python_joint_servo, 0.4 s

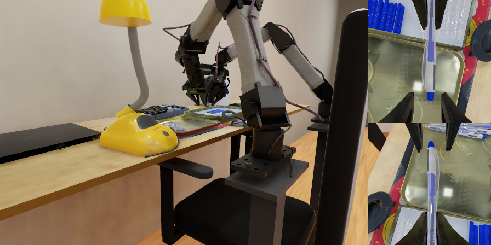R joints 22 131 103 -56 -46 -76, 380 -30 79, -20 69 -69, 98 21 -7, 8. L joints -26 114 86 -45 23 48, 365 59 90, 7 -47 -88, -98 -20 3, 26. Camera -182 794 198, 64 -74 -20, -76 -66 0
right.servo_j([0.379, 2.280, 1.798, -0.984, -0.798, -1.330])
right.gripper.move(0.008)
left.servo_j([-0.453, 1.986, 1.492, -0.779, 0.406, 0.846])
left.gripper.move(0.026)

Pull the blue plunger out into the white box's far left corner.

right.servo_j([0.379, 2.279, 1.798, -0.984, -0.799, -1.330])
right.gripper.move(0.000)
left.servo_j([-0.455, 1.968, 1.480, -0.772, 0.407, 0.843])
left.gripper.move(0.025)
